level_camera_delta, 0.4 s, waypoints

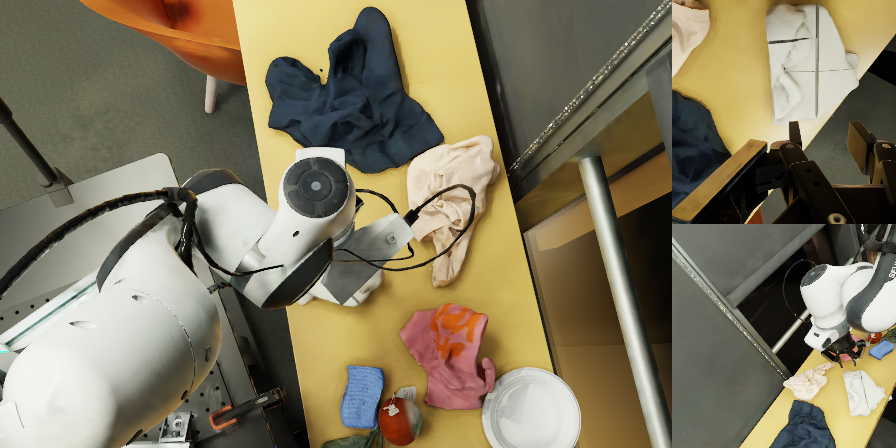R -20 1065 177, 1 100 1, -72 2 -70, 40. Camera 1316, 0 98 18, 100 0 0

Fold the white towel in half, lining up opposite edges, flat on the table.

R507491501499499501499
